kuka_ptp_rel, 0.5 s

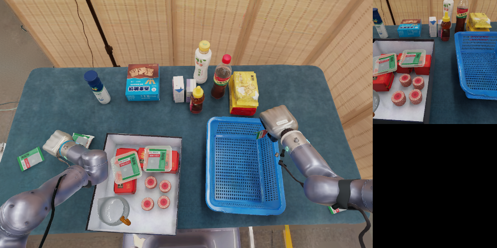R joints 62 -47 -4 -112 -22 48 -43, 442 -342 166, -4 8 -100, 98 19 -2, 6, tips -13 93 103, -34 109 130, -34 80 85, -48 80 71, -62 79 58. L joints -77 -98 -6 -47 -53 63 49, 519 348 41, 21 -16 -97, 59 81 -1, 75, tips -5 78 133, 8 141 142, 19 78 94, 34 77 79, 51 79 68. Camera 199 -22 831, 41 -7 -91, -12 -99 2

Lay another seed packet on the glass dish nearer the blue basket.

R: PTP_REL {A1 2.73, A2 0.42, A3 1.44, A4 -3.15, A5 -4.54, A6 -1.42, A7 -1.77}
R: GRIP(0.0)
L: PTP_REL {A1 0.23, A2 -1.10, A3 0.03, A4 1.60, A5 0.14, A6 -0.50, A7 0.26}
L: GRIP(81.4)
